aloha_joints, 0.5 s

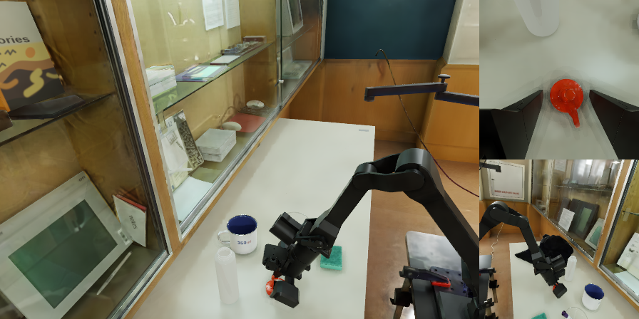R joints -10 130 62 7 -10 -17, 447 -51 20, 49 8 -87, 16 -99 -1, 60. Camera 306 507 738, 32 -81 -49, -94 -33 -6
[-0.177, 2.268, 1.076, 0.122, -0.169, -0.290, 0.69]

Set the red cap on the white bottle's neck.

[-0.176, 2.286, 1.084, 0.133, -0.168, -0.287, 0.69]
